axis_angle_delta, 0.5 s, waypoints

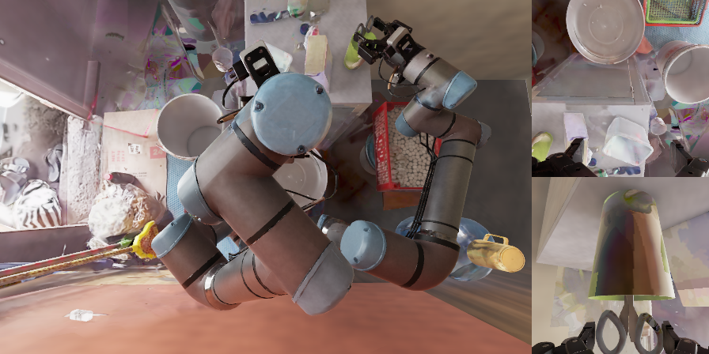R 651 -104 765, 77 58 -26, -60 80 0, 69. L 364 155 904, 46 0 -89, 1 100 1, 88. Camera 133 177 1396, 14 0 -99, 0 -100 0

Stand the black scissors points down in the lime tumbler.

right position: -0.1 0.0 -0.6; rotation: 0.45 -0.55 0.70 0.4; gripper: 6.0
left gripper: 8.8
